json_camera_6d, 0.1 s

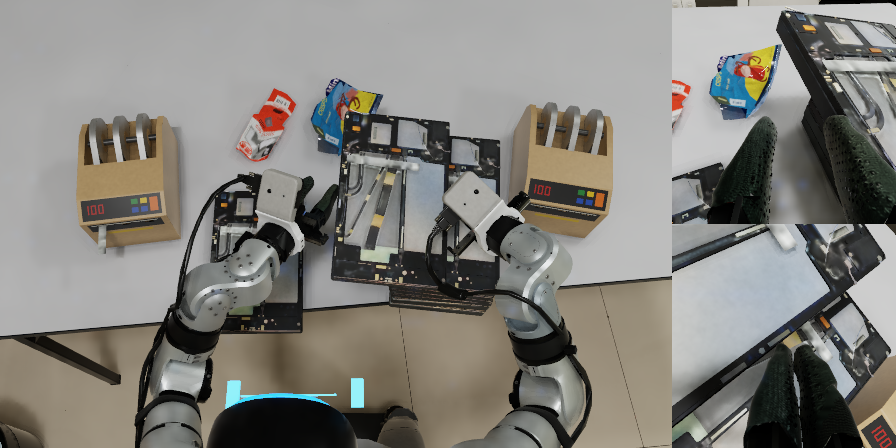R 168 -31 829, -37 -41 83, 67 -74 -6, 0. L -22 -48 829, 45 -62 64, 89 31 -32, 27. Camera 944, 1 -40 -92
{"right": {"position": [0.168, -0.031, 0.829], "rotation": [-0.637, -0.540, -0.550, 0.675, -0.736, -0.059], "gripper": 0.000}, "left": {"position": [-0.022, -0.048, 0.829], "rotation": [-0.002, -0.717, -0.697, 0.894, 0.312, -0.323], "gripper": 0.027}}

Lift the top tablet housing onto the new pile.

{"right": {"position": [0.219, -0.041, 0.821], "rotation": [-0.620, -0.509, -0.598, 0.664, -0.745, -0.055], "gripper": 0.000}, "left": {"position": [0.061, -0.049, 0.826], "rotation": [0.034, -0.710, -0.703, 0.850, 0.391, -0.354], "gripper": 0.028}}
